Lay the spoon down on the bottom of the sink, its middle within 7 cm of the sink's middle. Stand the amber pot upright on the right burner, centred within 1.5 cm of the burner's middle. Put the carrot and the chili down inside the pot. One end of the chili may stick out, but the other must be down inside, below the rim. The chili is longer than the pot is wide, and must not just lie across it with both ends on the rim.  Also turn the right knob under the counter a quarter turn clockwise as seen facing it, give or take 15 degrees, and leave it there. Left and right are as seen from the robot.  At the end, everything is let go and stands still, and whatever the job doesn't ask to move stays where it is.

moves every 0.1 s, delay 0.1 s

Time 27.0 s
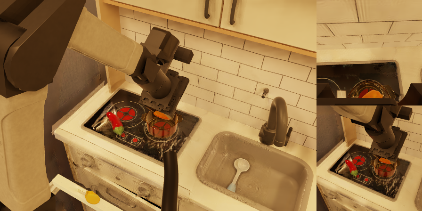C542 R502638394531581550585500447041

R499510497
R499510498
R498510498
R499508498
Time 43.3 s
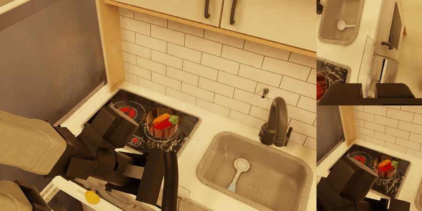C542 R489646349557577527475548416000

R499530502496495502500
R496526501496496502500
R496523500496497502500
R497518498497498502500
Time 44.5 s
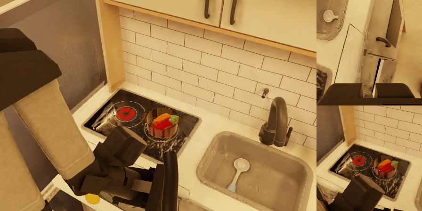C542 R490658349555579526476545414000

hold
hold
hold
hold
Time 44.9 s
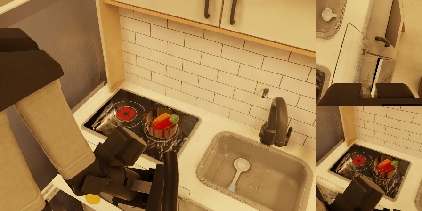C542 R489659349554580526477544413000

hold
R506502499
R510505497501501500500
R510508497
R507510497
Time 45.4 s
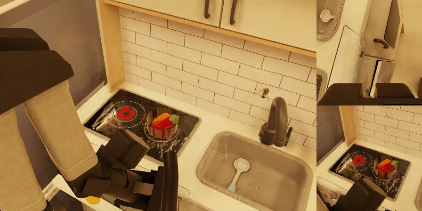C542 R491660348555580525476544413000

R504509499
R503508499
R502505500
R501503500
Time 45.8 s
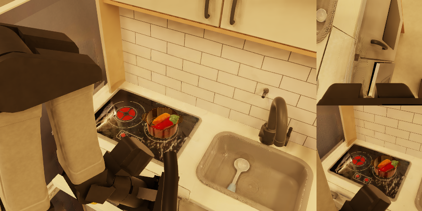C542 R492664347554580526477544413000

R501502500
hold
R506496502501500499500
R511491505503500498500
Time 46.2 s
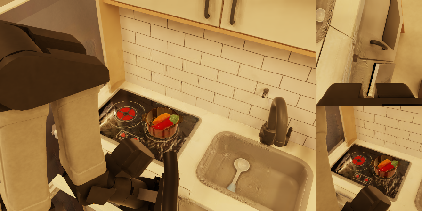C542 R492664347555580526477544413000

R517488506503500497500
R523484509504500496500
R524483510504499496500
R521483509503499497500
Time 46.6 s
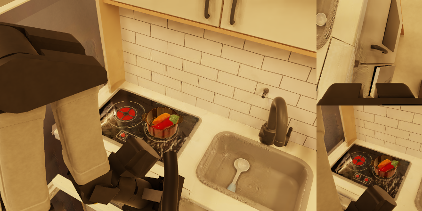C542 R496663347556579525476544414000

R515481506503499498500
R512478506503499497500
R510475505504499497500
R509474504504499497500
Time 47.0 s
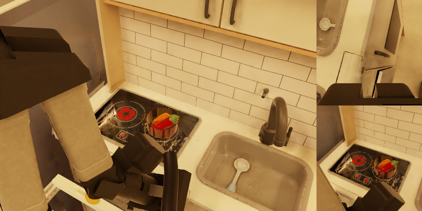C542 R498660347555580525476543413000

R508471503504500497500
R507469503504499496500
R502460503504499496500
R496452503503498496500
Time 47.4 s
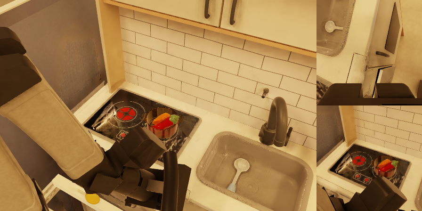C542 R496652345553581525476543413000

R488446507504499495500
R483444512506499493500
R477450516506501494519
R476456517506504495519
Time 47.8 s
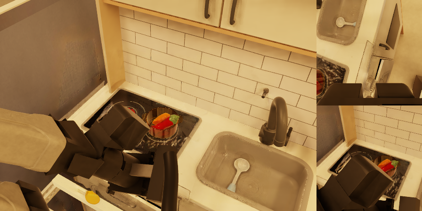C542 R487640345552581528481543412002

R482472512504506497537
R489485507502509499519
R497492503502509499511
R503492503502508498500
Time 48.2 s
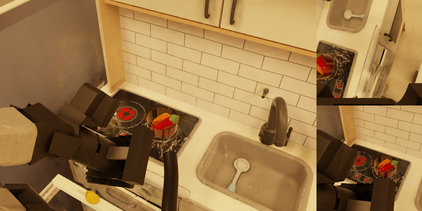C542 R478635348551581528481542411042

R507491503503506497500
R506491503503504498500
R505491503502503498500
R505491503502503498500
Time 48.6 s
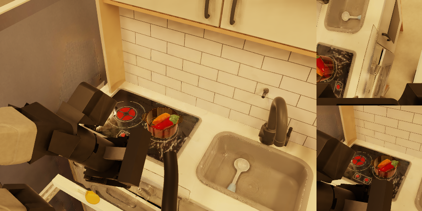C542 R478635348553581526478542412040

R505492503502502498500
R503494503
R501497501
R500498501
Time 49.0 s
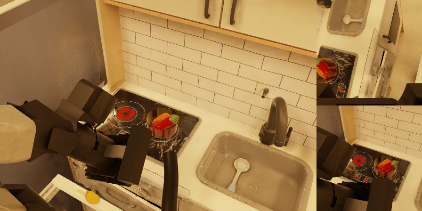C542 R479633349554580526477544413040

hold
hold
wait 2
R505514494499501502487
R510528488497501503487
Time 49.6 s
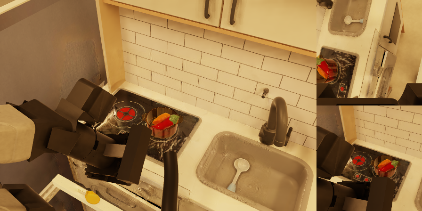C542 R480632349555579527477545414031

R515542484496500504477
R511557477493497507486
R505558481494494508484
R499554487495493507500
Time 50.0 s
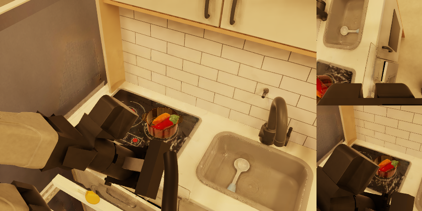C542 R490641347559577524473547416000

R492547494496493507500
R488544494495494507500
R485539493496495507500
R484535492496496506500
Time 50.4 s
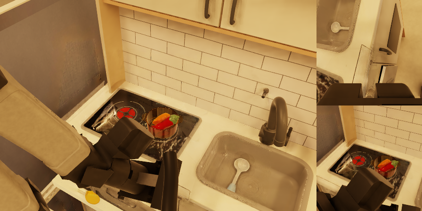C542 R494652348557578525475545414000

R482532490497497506500
R482531489497498506500
R486522493498498504500
R491514497500497502500
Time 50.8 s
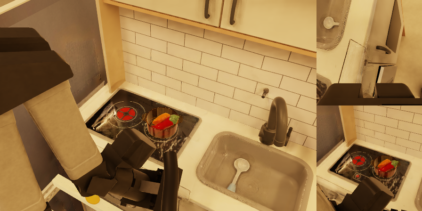C542 R494659348556579525476544414000

R492508498500497502500
R489508495499497503500
R487508494498497504500
R487508494498497504500
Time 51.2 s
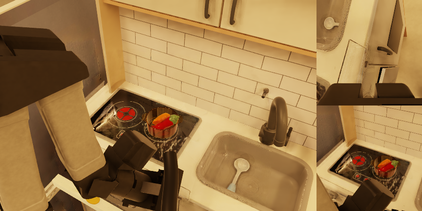C542 R495660349558578526477546414000

R488508494498498504500
R488508494499497504500
R488508494499498504500
R490506494499498503500
R495503497
hold
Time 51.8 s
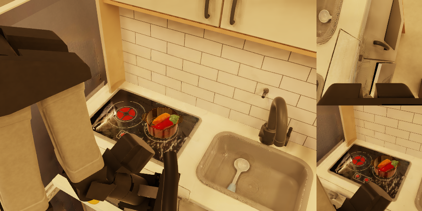C542 R492662348554580527478544413000

hold
hold
hold
R502504499
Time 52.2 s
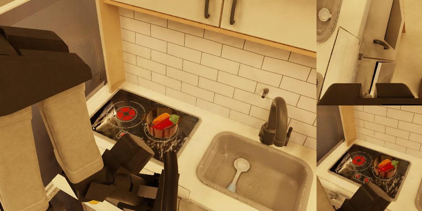C542 R492662348554580527478544413000

R503508498500502500500
R501509497
R500507497
R501504498
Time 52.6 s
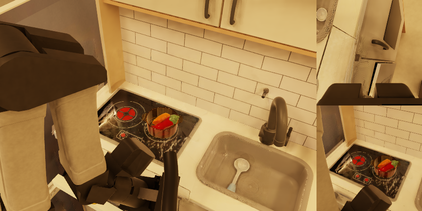C542 R492664348554580527478544413000

R501503498
R501502499
R500501499
R508495502501501499500
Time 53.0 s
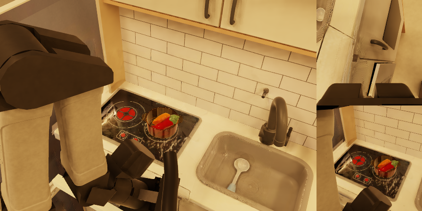C542 R492665348554580527477544413000

R515489506502501497500
R519486507502500497500
R525481510504500495500
R526480511504499494500
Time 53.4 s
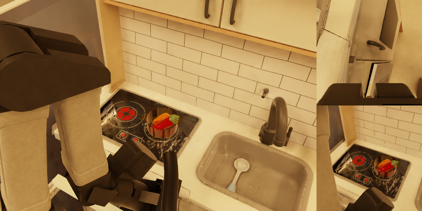C542 R494664347554580525475544414000

R523481510503499495500
R517480508502499496500
R515476507502499496500
R514473507503499496500
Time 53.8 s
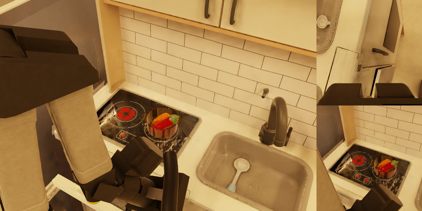C542 R496661346554581525476543413000

R514471506503499495500
R513468506504499495500
R511466505503500495500
R505458505503499495500
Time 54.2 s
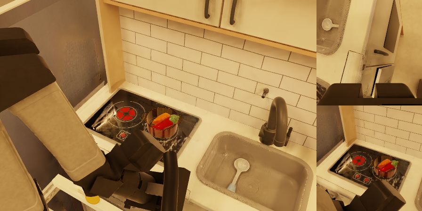C542 R496656345553581525476543413000

R499450505503498494500
R491444509505499493500
R485442514505499492500
R480447518506501493520
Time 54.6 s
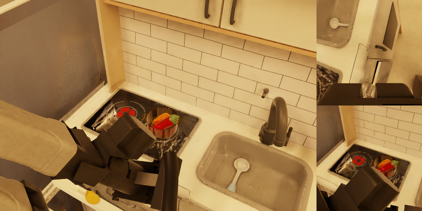C542 R489644344551582526478542412000

R480452518506504494520
R485469513504506496537
R490482508502508497518
R499489504501508497510
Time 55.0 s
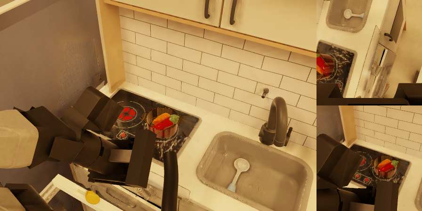C542 R478636348550582529482542411043

R506488504502508496500
R510486504503506496500
R508487504503504496500
R508487505502503496500
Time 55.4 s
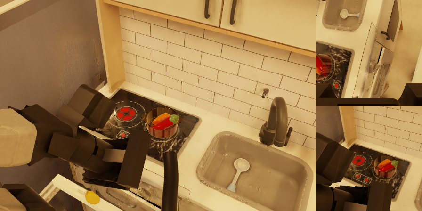C542 R477636348551582526479542412039

R508487505502503496500
R506488504502502497500
R504492503
R501496501
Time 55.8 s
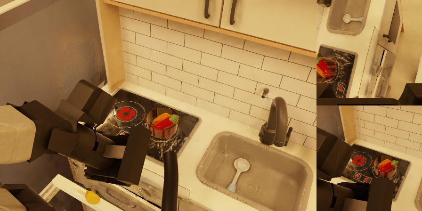C542 R479633349554580526478544413039

hold
hold
hold
hold
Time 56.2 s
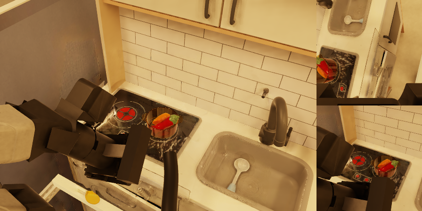C542 R479633349555580526477544413039

hold
hold
hold
hold
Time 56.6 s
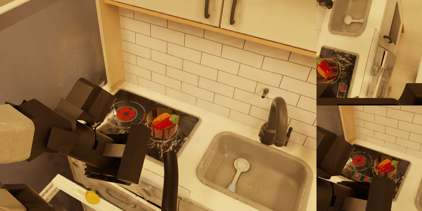C542 R479633349555580526478544413039

hold
hold
hold
hold
